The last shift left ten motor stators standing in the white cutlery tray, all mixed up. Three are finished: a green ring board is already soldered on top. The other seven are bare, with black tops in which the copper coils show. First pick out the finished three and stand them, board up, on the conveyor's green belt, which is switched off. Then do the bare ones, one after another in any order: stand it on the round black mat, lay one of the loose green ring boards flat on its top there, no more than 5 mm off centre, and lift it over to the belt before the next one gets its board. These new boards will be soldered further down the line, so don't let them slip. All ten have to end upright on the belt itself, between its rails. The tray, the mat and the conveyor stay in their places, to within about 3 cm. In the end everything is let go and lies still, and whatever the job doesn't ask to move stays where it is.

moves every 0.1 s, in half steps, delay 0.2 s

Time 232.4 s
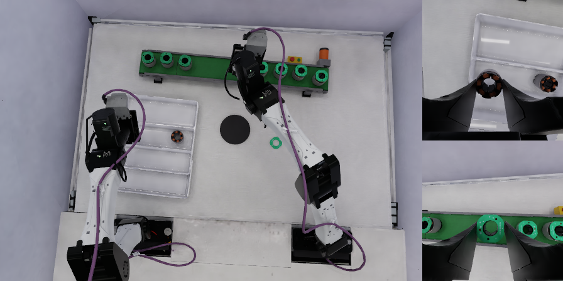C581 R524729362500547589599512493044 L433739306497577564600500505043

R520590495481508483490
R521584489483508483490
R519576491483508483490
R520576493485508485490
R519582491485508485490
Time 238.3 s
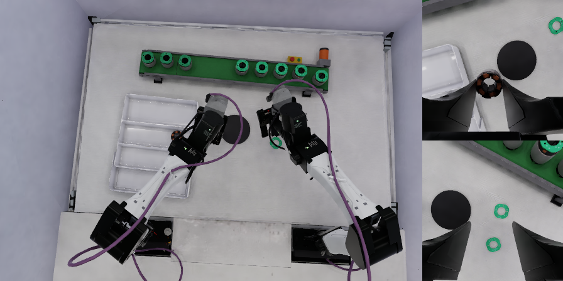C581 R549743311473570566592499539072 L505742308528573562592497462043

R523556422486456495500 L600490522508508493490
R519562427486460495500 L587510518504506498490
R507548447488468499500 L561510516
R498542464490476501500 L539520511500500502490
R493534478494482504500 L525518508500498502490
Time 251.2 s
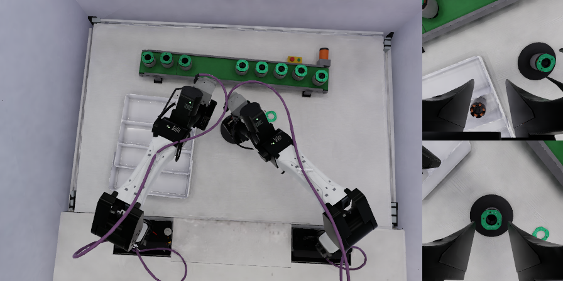C581 R521744307457574552577500564056 L491739319529577556589500454056

R560438500498500498500 L544498491504500496510
R577452517496498498500 L567498488506500494508
R590456528 L587498484509500491500
R590454530500494500500 L593496488511498491500
R584452527502492500500 L592492494513496489500
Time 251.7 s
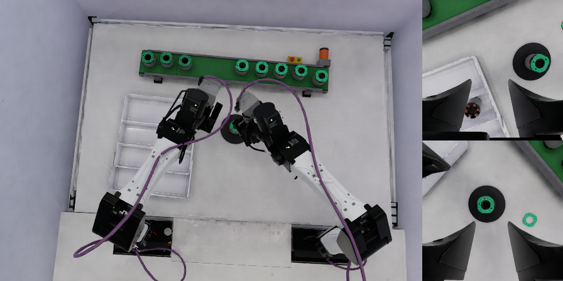C581 R532738306460576551579501561056 L498739316530577556588499453066

R578456523504490502500 L588494498513494489500
R574458523504488502500 L584492503515494489500
R553460517506488504500 L563486508513494489500
R545466513506488502500 L555490510513494489500
R535468512506488504500 L549492513513494489500
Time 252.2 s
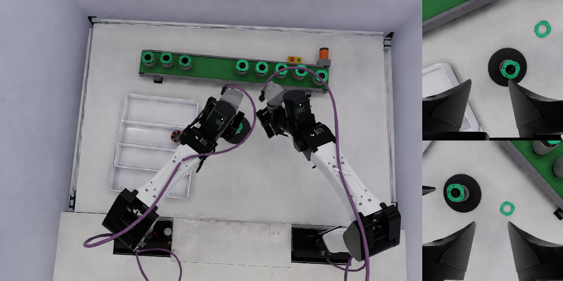C581 R549738311462578549580501560056 L513742312533574558588498452066

R533472512506488504500 L549496511513494491500
R533474512504490504500 L549498507511496491500
R529482510504492504500 L541498507509498491500
R518488505504492504500 L529498512509496491500
R508492503502492504500 L521500515510496493500
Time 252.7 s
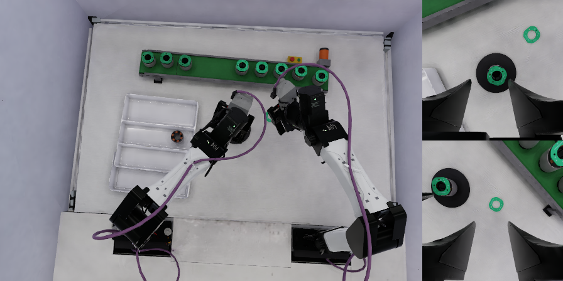C581 R555738313462578549579500561056 L520744311534572560589497454066

R508498501502492504500 L519502513510498493500
R510502503502492502500 L521506509508498495500
R512508503502494502500 L518510507508500495500
R510508503502494502500 L514510505506498498500
R506506502500494504500 L510508503
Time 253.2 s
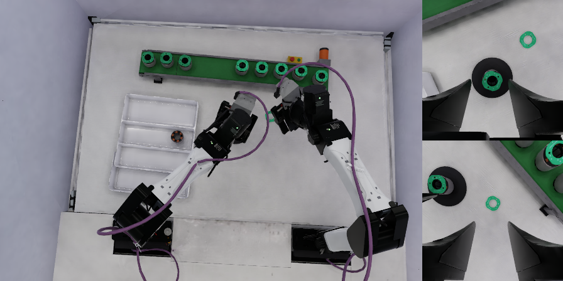C581 R557738314461578550578500562056 L523745312535570562589496455066

R504502502500494504500 L506504502
R504500502500494504500 L504502502
R504500502500494502500 L504502502
R502500502500494502500 L504504502
L502504500
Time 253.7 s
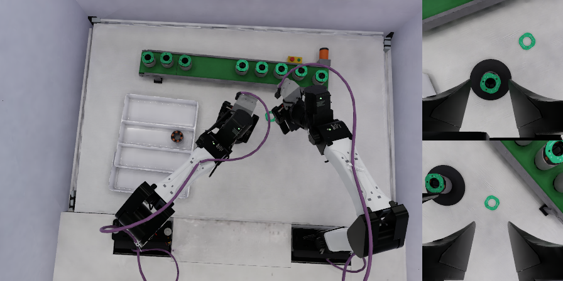C581 R557739314460577549578500563056 L524745312535569563589496455066

L500506498
L498510496
L496508496
L498506498
hold
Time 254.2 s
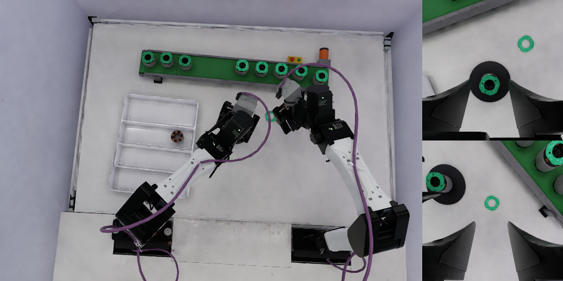C581 R557739314459577549576500565056 L524745313535568565589496455066

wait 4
L498520496496502504500
L500534494494502506500
L500538494492502507500
L497538492492502507500
L498530494494500504500
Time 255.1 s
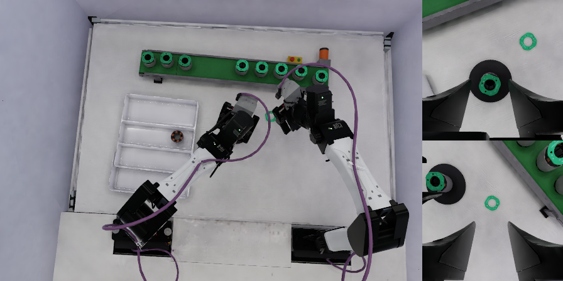C581 R557739314459577548576500565056 L524748312534570563589497455066

L498524494494500504500
L500522494496502504500
L500520494
L500516496496502502500
L500516496
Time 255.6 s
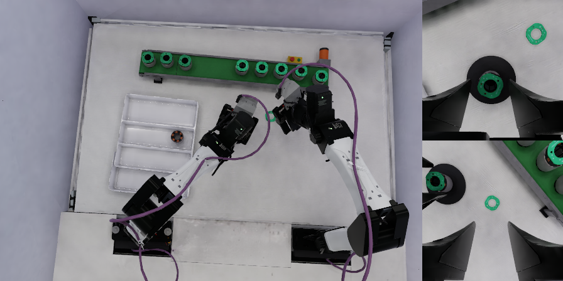C581 R557739314459577548576500565056 L523754311531573561589499455066

L500518498496500502500
L500512498
L502508498
L502500500
hold
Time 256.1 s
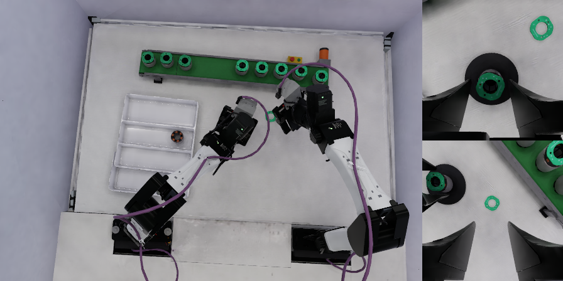C581 R557739314459577548576500565056 L523758311530575559589500455066

hold
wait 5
L502498500500502500490
L502498500500502500490
L502498500500502500460
L502498500500502500460
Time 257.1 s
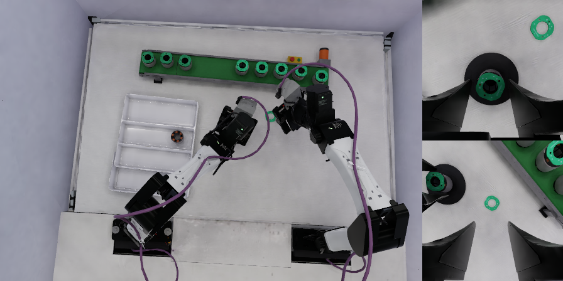C581 R557739314459577548576500565056 L523758311530575559590499455057

L502498500500500500460
L500498502500500502460
L500478502500500500460
L500456500500500500460
L500432502
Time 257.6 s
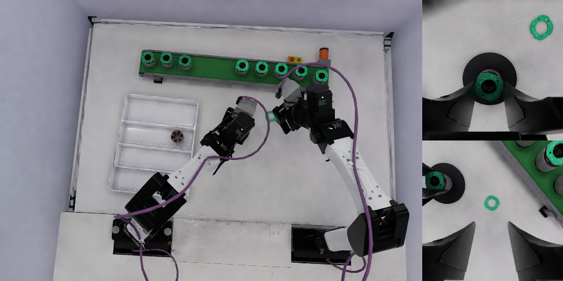C581 R557739314459577548576500565056 L523758311530575559589499455043

L502408504
L504384506506500496490
L504368506508500493490
L502364506510500493490
L500370504508500493490
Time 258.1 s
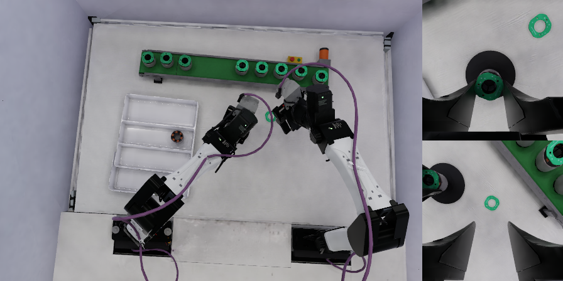C581 R557739314459577548576500565056 L523751310528578556589501455043

L498404500508500493490
L496432498506500496490
L494454496506500496490
L498458500506500496490
L500454504508500493490
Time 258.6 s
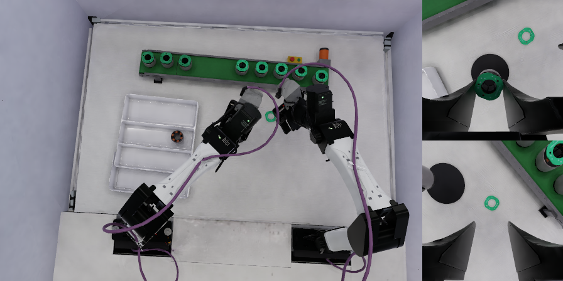C581 R557739314459577548576500565056 L523740310528577557589500455043

L502452506508500493490
L504452506509500491490
L505458508509500491490
L504474506506500496490
L504492506
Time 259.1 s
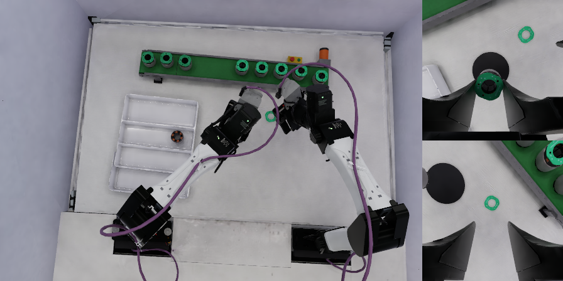C581 R557739314459577548576500565056 L523736310529576558589500455043

L502506506
L500514502
L498518502
L498518502
L498518502
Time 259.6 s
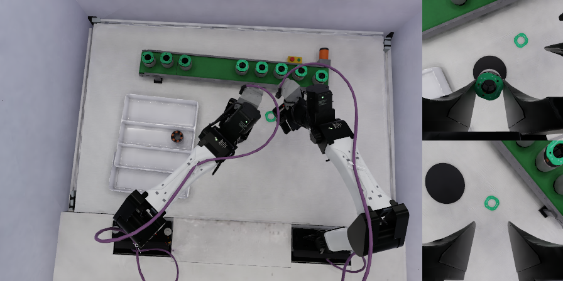C581 R557739314459577548576500565056 L523733311531574559589499455043

L500516500
L498516500
L500510500
L498504500
hold
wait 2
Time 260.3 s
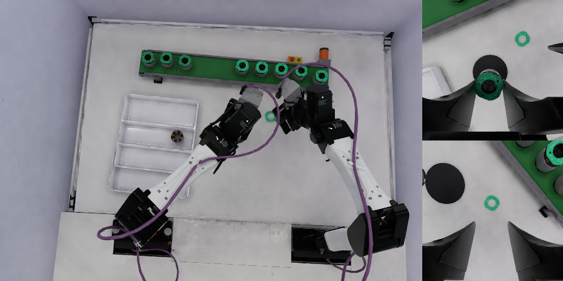C581 R557739314459577548576500565056 L523734311530575558589499455043

L483500519502494498490
L468502538502490498490
L452502557504486498490
L439502574504482498490
L433502581504480496490
L437500580504480496490
L445492580506482494490
L449484581508484493490
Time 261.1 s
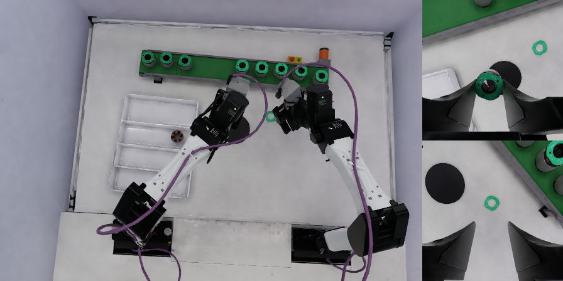C581 R557739314459577548576500565056 L512737321523575562594500465043

L449482581509484491490
L447484582507484491490
L445488580507484491490
L445488580508484493490
L447488582508484493490
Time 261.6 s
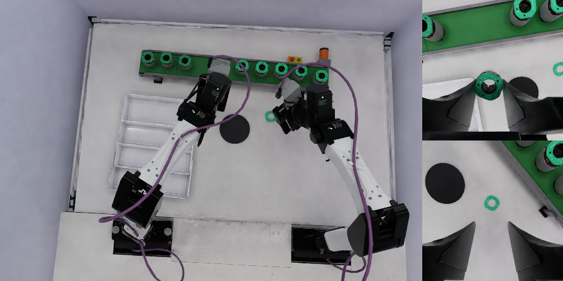C581 R557739314459577548576500565056 L502736334516573566597500476043

L451486583508484493490
L462486589508486493490
L468488590506488496490
L490494589502492496490
L503500580
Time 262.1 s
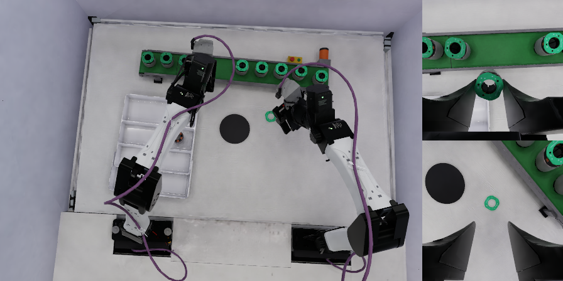C581 R557739314459577548576500565056 L492735352510570571599498488043

L507506552
L506524530490500501490
L501534514488500503490
L501534516488500503490
L499528508490500501490
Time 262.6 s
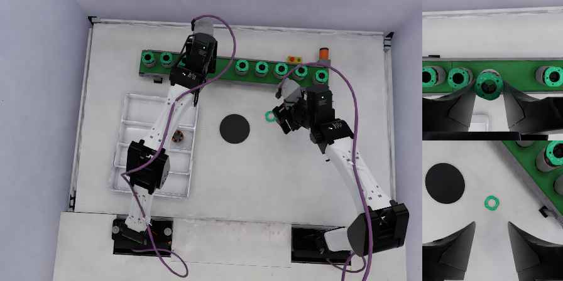C581 R557739314459577548576500565056 L494737364509569572599498490043

L496524502490500501490
L494518496492500501490
L494512498
L494514498494500498490
L494512498
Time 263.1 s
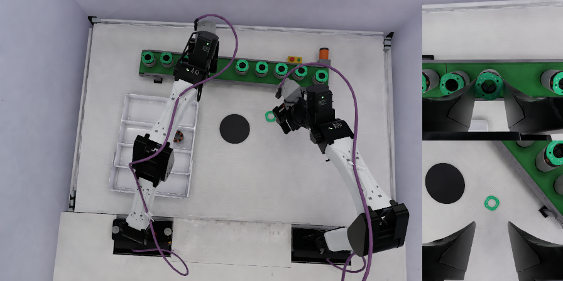C581 R557739314459577548576500565056 L494743366507573568599500490043

L494518498
L494520498494500500490
L494518498
L494514498
L494508500
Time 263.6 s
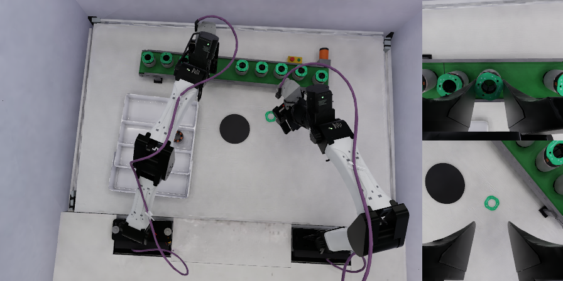C581 R557739314459577548576500565056 L494746365507574567599500490043

L496504500
L496504500
L494504500
L494502500
L494500500
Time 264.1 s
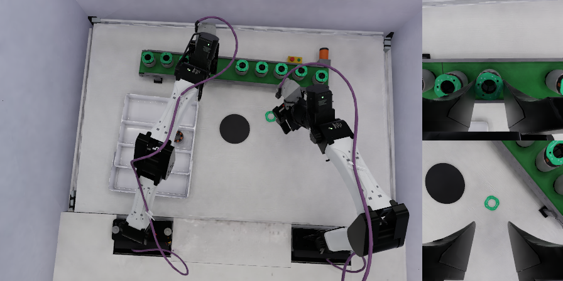C581 R557739314459577548576500565056 L494747365507574567599500490043

L496500500
L496500500
hold
hold
hold
hold
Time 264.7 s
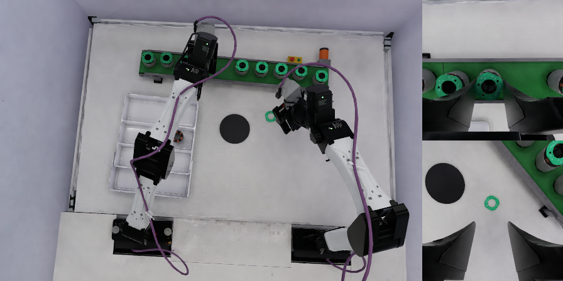C581 R557739314459577548576500565056 L493747365507575566600500490043

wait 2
L500506498498500500490
L500512498
L500514498
L500516498496500500490
L500520498
L500520498
L500512498
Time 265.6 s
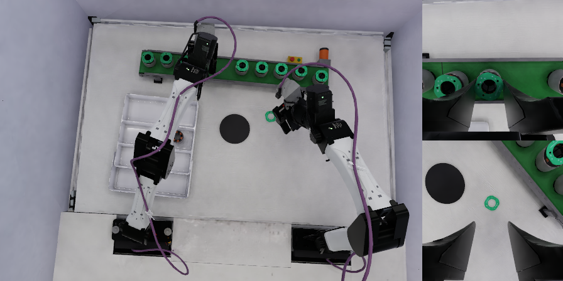C581 R557739314459577548576500565056 L494748365507575565599500490043

L500508498
L500508498
L500508498
L498508498
L498508498
L500508498
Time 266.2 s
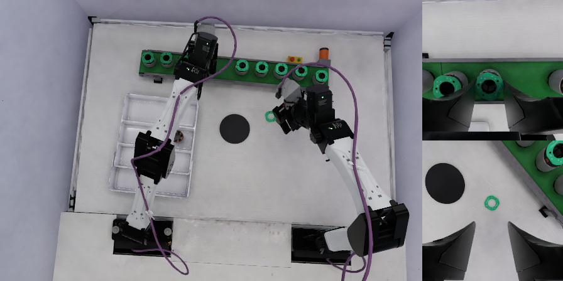C581 R557739314459577548576500565056 L494748365507575565599500490043

L500508498
L498508498
L498508498
L498508498
L498508498
L498508498
L498508498
L498508498
L498506498498498502514
L500506500500498502514
L500500500500500500514
L500488500
L500456500506500498500
L500432498506500498500
L502404496508500497500
